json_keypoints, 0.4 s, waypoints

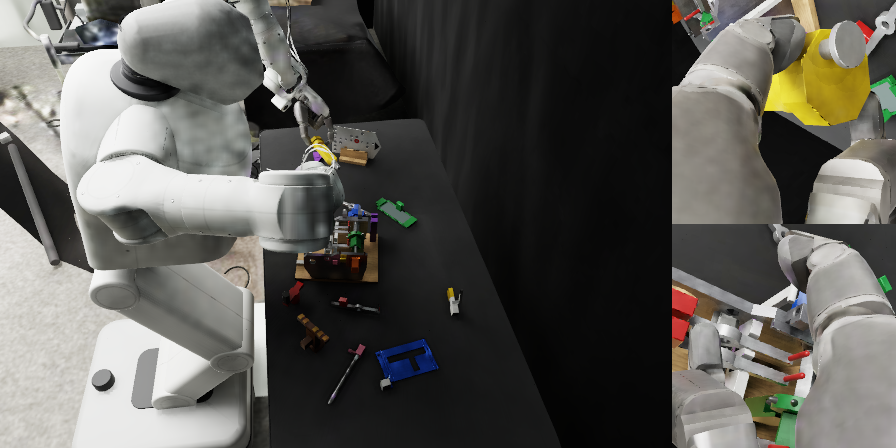R 321 53 182, -2 90 -43, 26 42 87, 47, tips -51 -67 200, -48 -124 200, -24 -78 97, -5 -82 91, 16 -87 80. L 336 337 167, -12 -61 -78, 92 23 -32, 35, tips -47 73 197, -46 119 198, -25 77 99, -5 79 94, 14 83 85. Camera 259 -829 1058, 8 68 -73, 99 -12 0
{"right": {"points": [323.5, -55.9, 233.7, 311.9, 38.6, 153.2, 329.5, 66.6, 211.7], "thumb": [-51.2, -67.4, 199.6], "index": [-48.1, -124.5, 200.3], "middle": [-24.3, -77.8, 96.6], "ring": [-4.5, -81.7, 91.4], "little": [16.2, -87.4, 80.4]}, "left": {"points": [350.9, 410.4, 260.4, 361.5, 343.1, 157.8, 310.6, 330.5, 175.8], "thumb": [-46.8, 73.1, 197.4], "index": [-46.4, 119.2, 198.1], "middle": [-25.3, 76.8, 99.3], "ring": [-5.3, 79.2, 94.0], "little": [13.7, 82.8, 84.6]}}

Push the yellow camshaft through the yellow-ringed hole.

{"right": {"points": [323.5, -55.9, 233.7, 311.6, 38.1, 152.1, 329.8, 67.2, 212.8], "thumb": [-50.9, -68.0, 199.5], "index": [-47.8, -123.6, 200.2]}, "left": {"points": [361.3, 355.5, 212.8, 354.3, 303.8, 104.3, 334.5, 305.2, 106.7], "thumb": [-47.1, 72.3, 197.7], "index": [-46.2, 118.5, 198.0]}}
